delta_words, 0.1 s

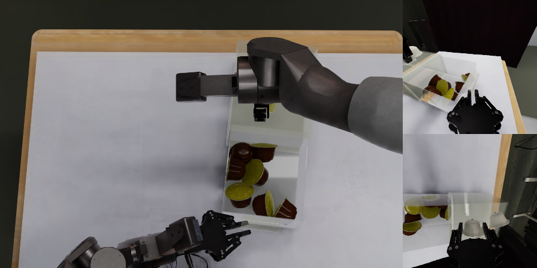R 108 1089 399, 7 97 24, 3 -24 97, 52. L 77 1161 168, 93 26 26, 26 0 -96, 9. Camera 1235, 0 96 29, 100 0 0

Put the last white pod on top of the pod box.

R right 0 tipaway 0 open 3 L right 0 close 9
